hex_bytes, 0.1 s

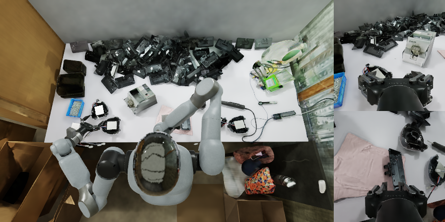R 85 1221 274, 41 86 29, 91 -41 -7, 31. L -485 1128 308, 33 57 75, 92 1 -40, 102. Camera 1302, 0 95 30, 100 0 0

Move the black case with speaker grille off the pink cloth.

8098108337FD81E7C2B44800800800800800800000
